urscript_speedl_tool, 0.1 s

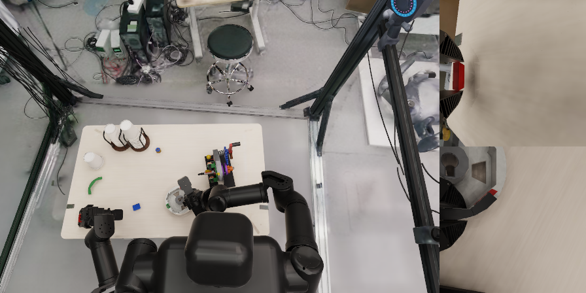R -152 1270 271, -26 87 42, 86 0 52, 14. L -666 1277 153, -68 73 2, 6 8 -100, 34. Camera 1288, -1 93 38, 100 1 0

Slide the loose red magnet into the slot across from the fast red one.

speedl(in_tool([0.000, 0.000, 0.000, 0.00, 0.00, 0.00]), a=5) # right
rq_move(255) # right
speedl(in_tool([0.015, -0.007, -0.059, 0.46, 0.25, -0.34]), a=5) # left
rq_move(255) # left
